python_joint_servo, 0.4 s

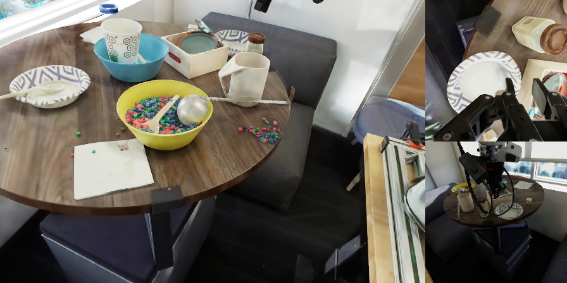R joints -17 8 -19 -112 23 117 -30, 515 -274 153, 14 27 -95, 28 91 30, 26. Camera 362 524 382, 21 -71 -67, -92 -37 10
arm.servo_j([-0.294, 0.141, -0.332, -1.953, 0.410, 2.036, -0.530])
arm.gripper.move(0.026)

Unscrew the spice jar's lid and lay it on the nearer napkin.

arm.servo_j([-0.193, -0.001, -0.274, -2.110, 0.139, 2.131, -0.347])
